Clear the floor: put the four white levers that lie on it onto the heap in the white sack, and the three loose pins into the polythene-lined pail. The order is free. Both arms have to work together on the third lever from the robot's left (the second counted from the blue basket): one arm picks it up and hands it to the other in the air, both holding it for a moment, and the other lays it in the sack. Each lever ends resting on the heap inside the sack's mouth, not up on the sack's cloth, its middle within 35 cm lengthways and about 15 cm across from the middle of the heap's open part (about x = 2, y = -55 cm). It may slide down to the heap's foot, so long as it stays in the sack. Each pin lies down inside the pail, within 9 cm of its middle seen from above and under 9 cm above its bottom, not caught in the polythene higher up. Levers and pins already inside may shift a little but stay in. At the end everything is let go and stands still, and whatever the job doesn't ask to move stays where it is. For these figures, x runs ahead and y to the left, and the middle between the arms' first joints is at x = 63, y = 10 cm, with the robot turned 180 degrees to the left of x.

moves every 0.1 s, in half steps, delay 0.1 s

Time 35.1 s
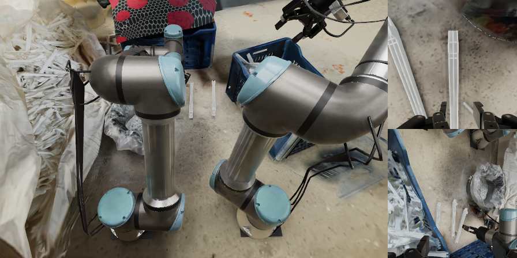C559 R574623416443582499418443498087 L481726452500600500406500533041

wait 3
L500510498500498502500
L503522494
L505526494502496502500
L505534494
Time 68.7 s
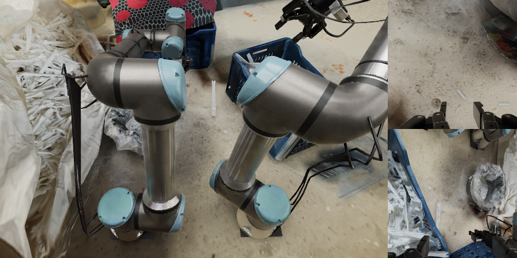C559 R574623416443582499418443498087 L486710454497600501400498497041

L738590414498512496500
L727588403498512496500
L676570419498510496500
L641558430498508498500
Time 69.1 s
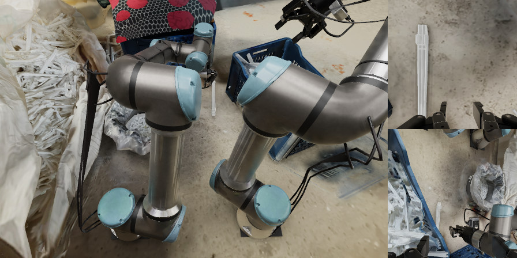C559 R574623416443582499418443498087 L514720445499600501400499501041

L587538455
L552524472
L527516484
L513510493
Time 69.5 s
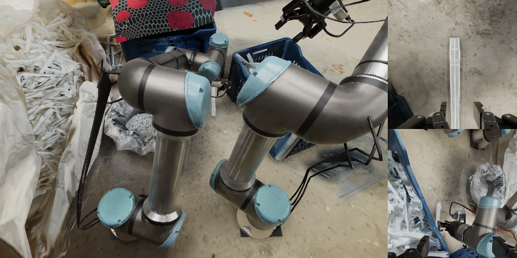C559 R574623416443582499418443498087 L527725438500600500400500504041

L506508498
L500504500
L496502502
L494498502
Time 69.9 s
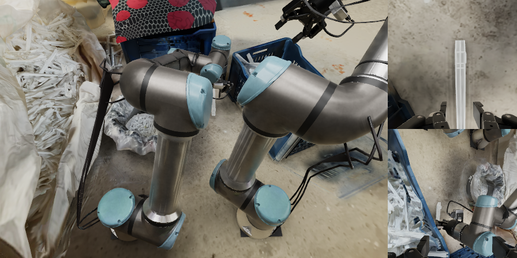C559 R574623416443582499418443498087 L528726437500600500400500504041

L494498504
L494496504
L494496502
L496496502
hold
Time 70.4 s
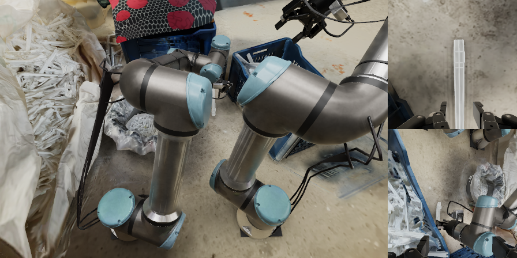C559 R574623416443582499418443498087 L528727437500600500400500504041

hold
hold
hold
hold
hold
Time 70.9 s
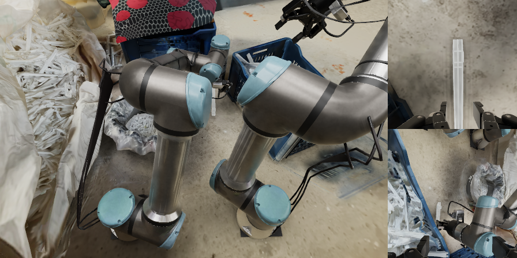C559 R574623416443582499418443498087 L527726438500600500400500504041

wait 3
L502514498
L502526494500498500500
L502530494
L500540494
L500548494
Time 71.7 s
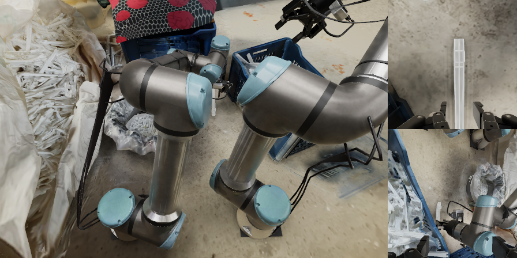C559 R574623416443582499418443498087 L528727437500600501400500504041

L498552496
L498552496
L498542496498500500460
L498530496498500500460
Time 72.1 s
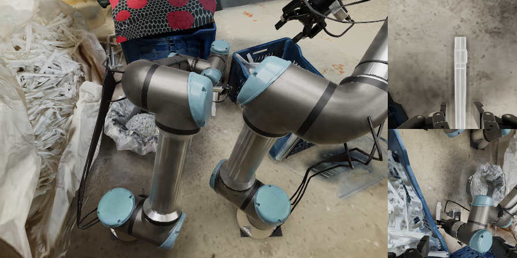C559 R574623416443582499418443498087 L528732437500600501400500503041

L498520498498500500460
L498514498
L498510498498500500469
L498508498500500500484
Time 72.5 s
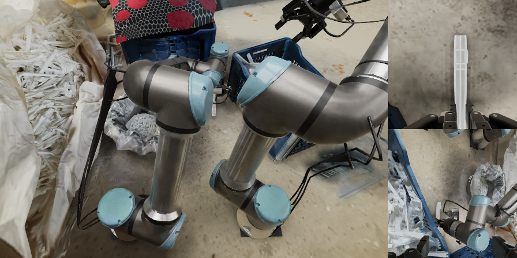C559 R574623416443582499418443498087 L528734437500600500400500503015

L482490497500500500484
L466472497500500500484
L438440497
L411408497
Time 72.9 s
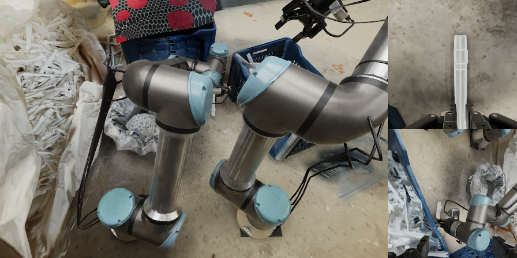C559 R574623416443582499418443498087 L527734437500600500400500504015

L392382499
L375370496
L399396496
L391396495
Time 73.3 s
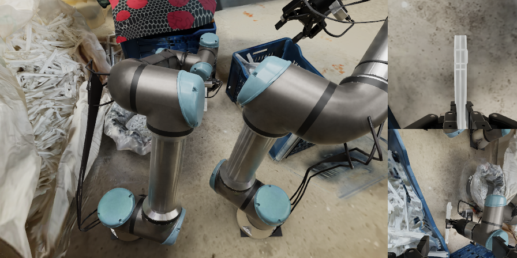C559 R574623416443582499418443498087 L515722437500600500400500504015

L385394495500502500490
L369388495
L355382496
L385408495
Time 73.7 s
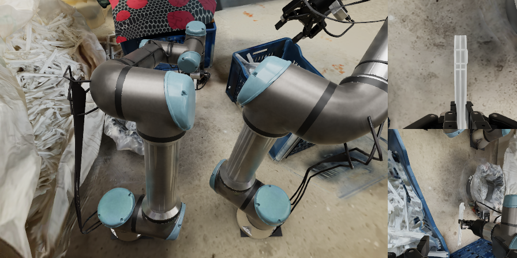C559 R574623416443582499418443498087 L501710436500600500400500504015

L379408494
L373408494
L359400493500502500490
L347394494
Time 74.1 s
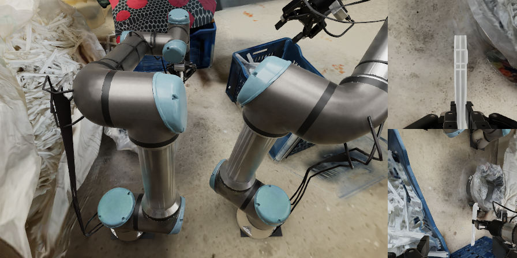C559 R574623416443582499418443498087 L486699436500600500400500504015

L379414496
L375412496
L371410496
L357400496500502500490
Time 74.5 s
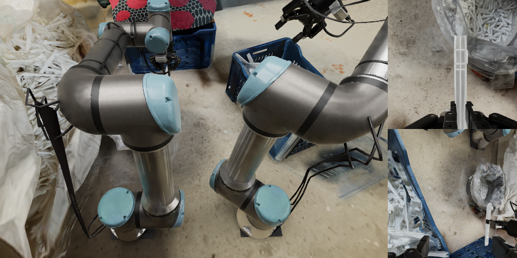C559 R574623416443582499418443498087 L470688436500600499400500505015

L385418495
L379414496
L373410494
L359402495
